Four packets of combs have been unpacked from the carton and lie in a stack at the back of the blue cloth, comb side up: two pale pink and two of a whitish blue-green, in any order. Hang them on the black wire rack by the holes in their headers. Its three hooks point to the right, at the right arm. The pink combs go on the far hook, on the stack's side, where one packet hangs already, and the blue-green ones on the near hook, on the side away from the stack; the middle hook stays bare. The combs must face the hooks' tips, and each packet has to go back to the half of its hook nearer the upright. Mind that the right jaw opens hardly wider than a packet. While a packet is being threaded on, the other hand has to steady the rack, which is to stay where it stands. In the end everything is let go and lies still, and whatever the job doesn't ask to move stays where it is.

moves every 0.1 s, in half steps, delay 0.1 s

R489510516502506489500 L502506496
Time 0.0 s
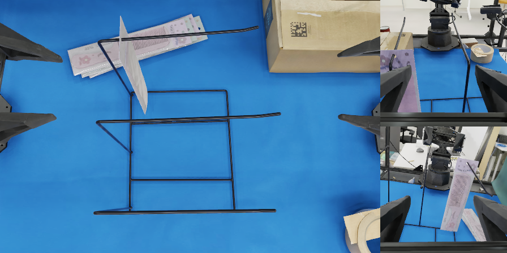C575 R544589288400499501501479598067 L459592288600502496496500400068

R480520533503512478500 L504512489
R466530561505522464500 L510522480499500498500
R457532580508526454500 L513530470495502496500
R450542600506528441500 L516532471494500492495
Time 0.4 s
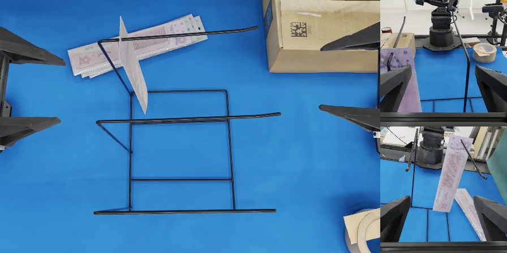C575 R540596294402517509505477597067 L460594287600501497497502400068

R447548612505526434500 L517532472496498488495
R447554620497522432500 L520532473498496484490
R450556620492518433500 L522530473500494480493
R445558616486510438500 L529524476500496480491
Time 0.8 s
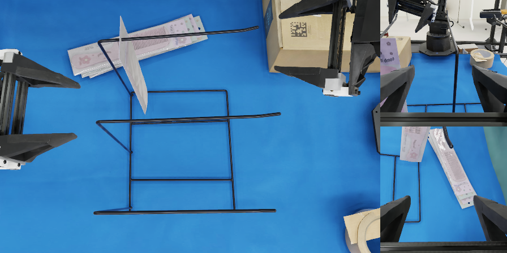C575 R531609314421556523507470595067 L463600283600493499499500400059

R440562610486504441500 L532520479500496480494
R428564601482496449500 L535512486500498487500
R420564593481490454500 L538500487500500490500
R408562581481482464500 L533492490498502494500
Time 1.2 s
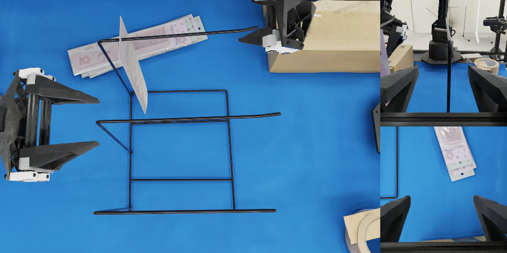C575 R520624332448584517497479598067 L469605280599485502502501400052

R401560574480480470500 L526490495
R392558559482476479500 L516488501
R389558548484474485500 L509490498
R396548525488478491500 L503488498
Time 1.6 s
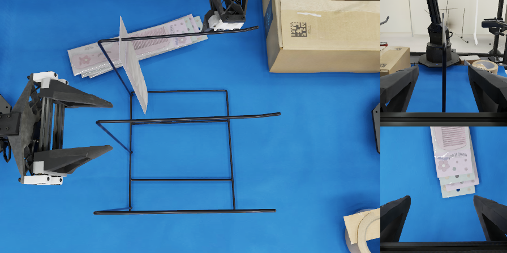C575 R504642344467594499480494598067 L473605280599485502502501400052

R409540508492484496500 L503488498
R427520492496490501500 L502488499
R439502478499492506500 L503488498
R458478481503494508500 L502490499
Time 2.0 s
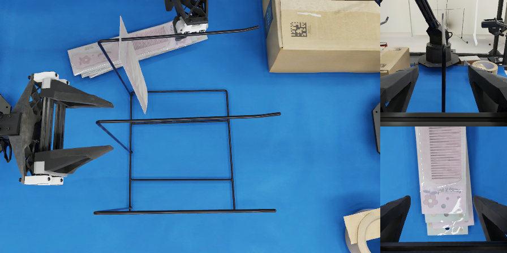C575 R491656347474596490472502596067 L473605279599484501502501400052

R473462490504496509500 L500492500
R482456499504500509500 L500494500
R486456501503500508500
R486454501503500508500
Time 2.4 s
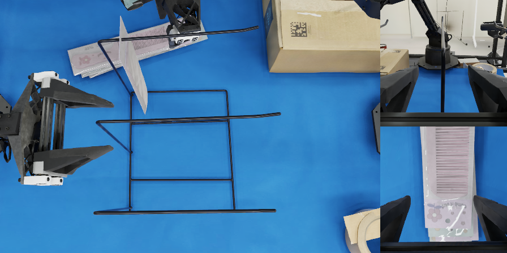C575 R489658345475596489470503595067 L473604279599483501501500400052

R486454501503500508500
R488460501503500508500
R492466499503500508500
R493472498502500506500
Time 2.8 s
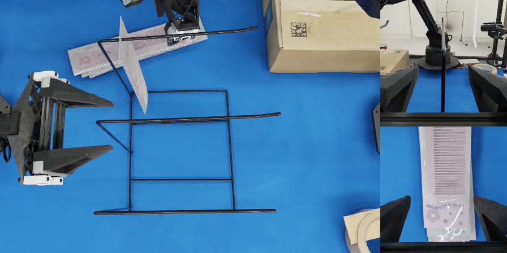C575 R488655345473596490470502595067 L473604279599483502502500400052

R495482496
R498494497
hold
hold
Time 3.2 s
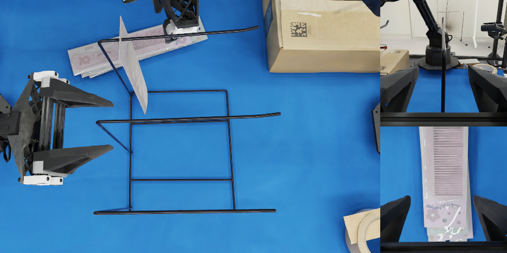C575 R487653345471595491470500595067 L473604279599483502502500400052

hold
R492504499 L500500500502500499469
R483508498 L500500500502500499469
R471520494 L500500500500500500481
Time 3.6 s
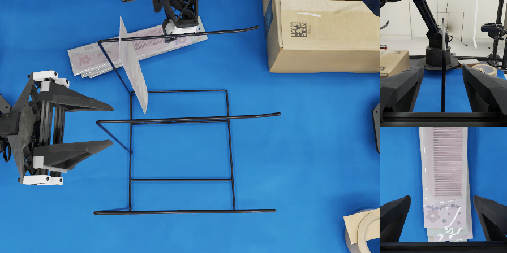C575 R486652345470595491470500596067 L473603279598483502502500400032

R464540492
R462558489499502496500
R462564489
R468562491
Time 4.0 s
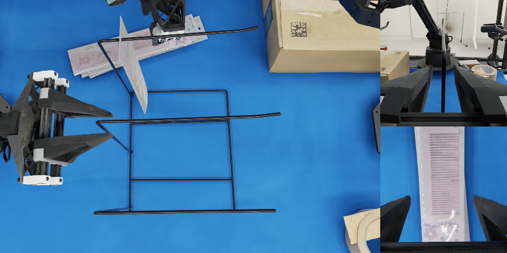C575 R479654343469595492471499596067 L473603279598482502502500400022

R474556492
R482548496
R489542498
R496534501
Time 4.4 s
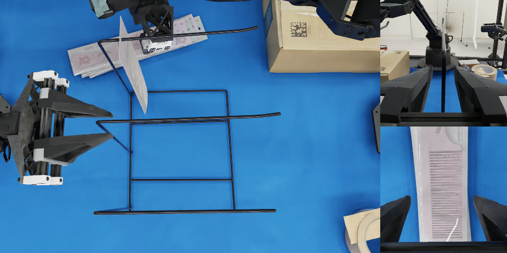C575 R475659342469595492471499596067 L473603279598483502502500400022

R501528502
R502524503
R504526502
R504526502
R504524502
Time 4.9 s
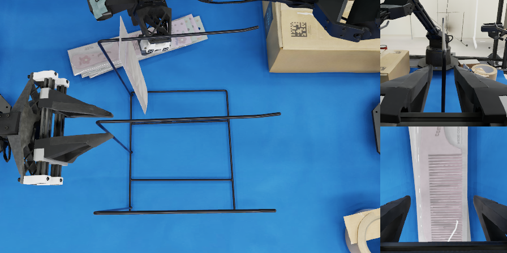C575 R474660342469595492471499596067 L473603279598483502502500400022

R501520502
R501510502
R501504502
hold
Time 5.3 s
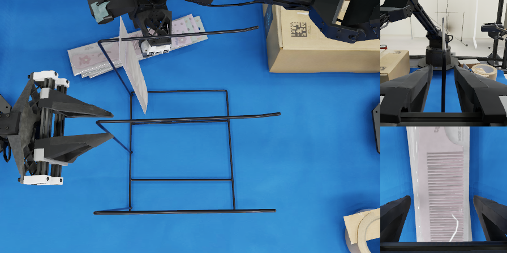C575 R474663342471595492471500596067 L473603279598483502502500400022

hold
R501504502
R500506500
hold
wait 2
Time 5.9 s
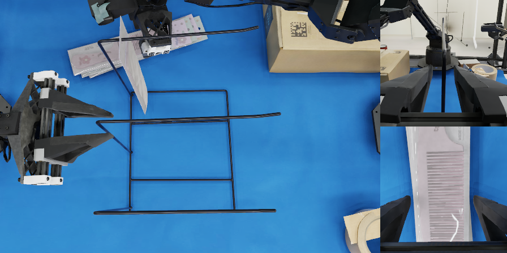C575 R474664342471595491471500596067 L473603279598483502502500400022

hold
R500496500
R500494500
R500494500
R500494500
R500494500
R500494500
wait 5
R500496500
R500496500
hold
R499496498
hold
R500496500
R500494500
R500494500
R500494500
R500494500
R500494500
R500494500
R497494500
R500498500
hold
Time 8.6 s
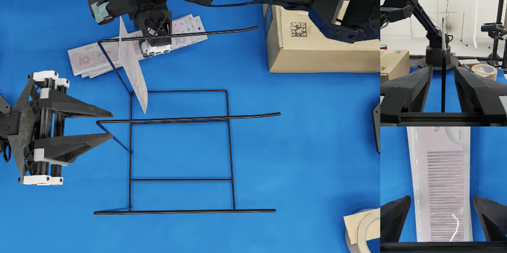C575 R475663342471595491471500596067 L473603279598483502502500400022

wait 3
R498500501500502500480 L500500500500500500479
R498500501500500500480 L500500500500500500479
R498500501500500500487 L500500500500500500491
R498500501500500500488
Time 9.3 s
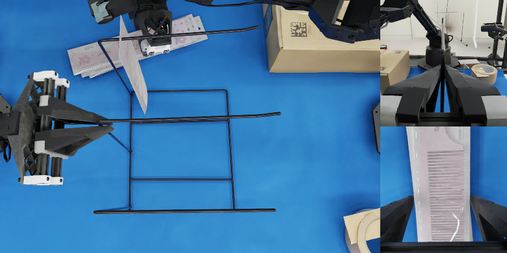C575 R475663342471595492472500596061 L473603279598483502502500400002

R500502497500500500488
hold
hold
hold
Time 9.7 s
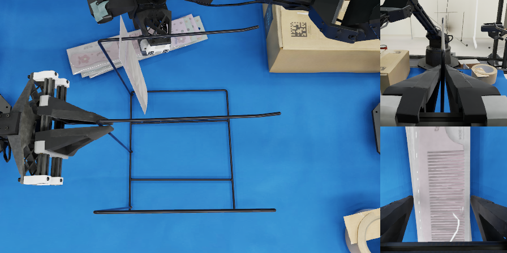C575 R474663342471595492472500596061 L473603279598483502502500400002

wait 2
R508478497493504498490
R515456496490508497490
R534430495476524498490
R551418492463538498490
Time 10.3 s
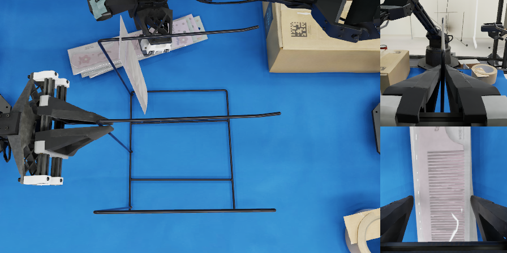C575 R476659340472595488475505597061 L473603279598483502502500400002

R575426494452552496490
R588436494447560492490
R592442489444562492490
R592448483444562492490
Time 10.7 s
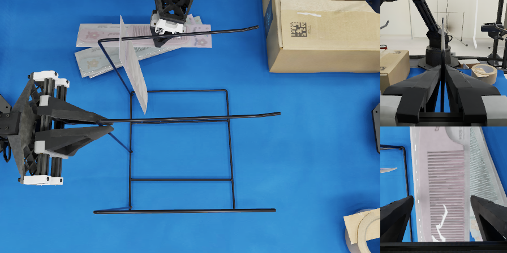C575 R487646337468591472506531595061 L473603279598483502502500400002

R591452474445562494490
R588454474447562492490
R586458475447562492490
R583464478447564492490
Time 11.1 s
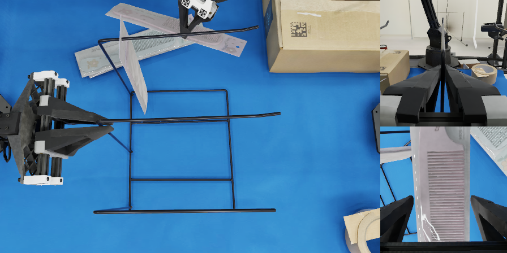C575 R503635333458581458540557571061 L473603279598483502502500400002

R582470479446564491490
R576472478446564491490
R572476479447564492490
R566480478445562494490
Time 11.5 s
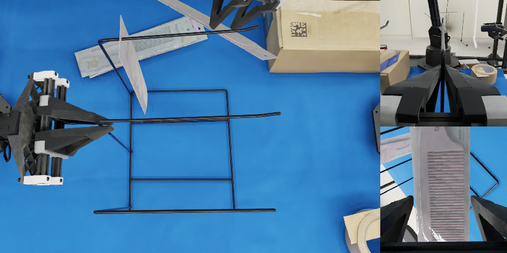C575 R517627328444569454564571530061 L473603279598483502502500400002

R560484477442562493490
R555486476442562493490
R548488477442560493490
R543490478440558493490
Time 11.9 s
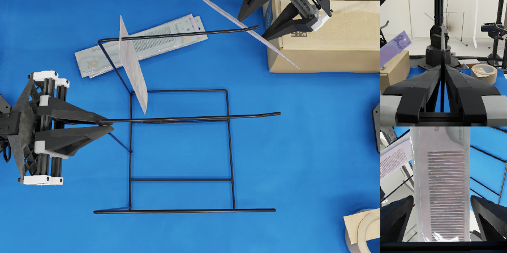C575 R527621323429557458568570480061 L473603279598483502502500400002

R534496479438558494490
R530500483438558494490
R522506486437558492490
R516510488438558491490
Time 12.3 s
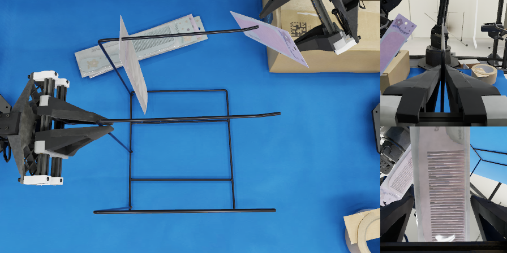C575 R533617319417546468554554436061 L473603279598483502502500400002

R508518491437556490490
R503524488437554490490
R494530485442548489490
R486532485447544490490
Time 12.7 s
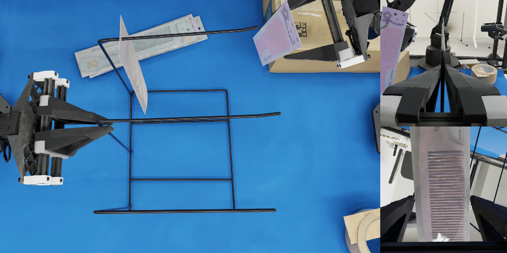C575 R535615317410540485527524407061 L473603279598483502502500400002

R475532484460530490490
R468534484470520490490
R477532490483510490490
R486530495490504493490
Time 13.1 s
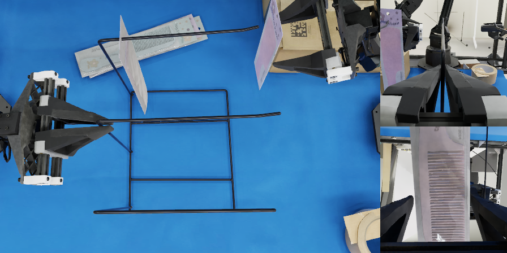C575 R532616314408540493510505401061 L473603279598483502502500400002

R494530502492502493490
R496530501492500493490
R496532501494498492490
R496532498494498492490
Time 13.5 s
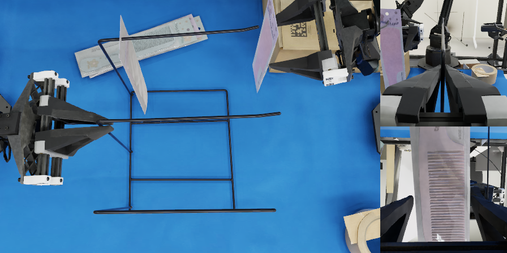C575 R531616314408540494507503400061 L473603279598483502502500400002

R497522500495498494490
R499514498
R499506498
hold
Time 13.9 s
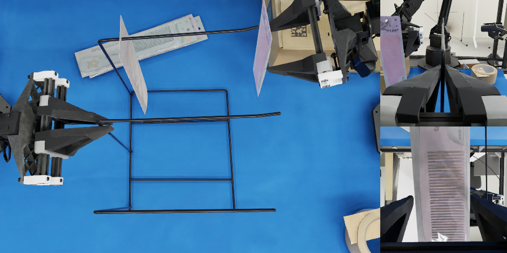C575 R530620314410543493508501400061 L473603279598483502502500400002

hold
hold
hold
hold
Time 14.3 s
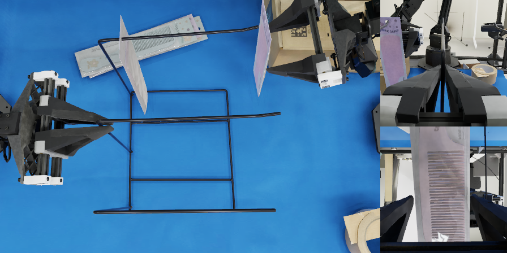C575 R530620314410543493509501400061 L473603279598483502502500400002

R494496495
R488496491
R486494491
R488494497
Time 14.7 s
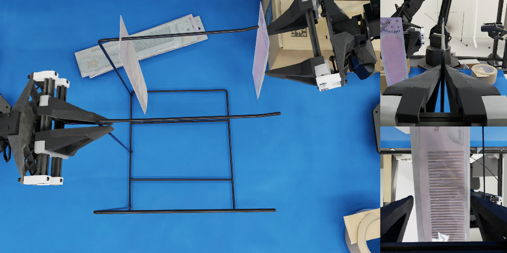C575 R530620312410543492509501400061 L473603279598483502502500400002

R494494502
R495496504
R498496504
R497496502
